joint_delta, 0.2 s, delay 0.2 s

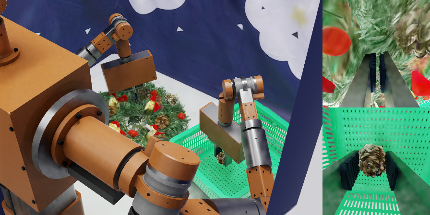R joints 146 -72 -135 -87 47 110 59, 466 -218 58, 14 3 -99, -24 -97 -6, 32. L joints -116 -110 112 -90 -3 115 -87, 495 134 57, 2 -20 -98, 83 -54 12, 4. Camera -358 -640 1071, 58 46 -67, 62 -79 0

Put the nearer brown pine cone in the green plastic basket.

R499522473525511475490468 L500500500500500500500499
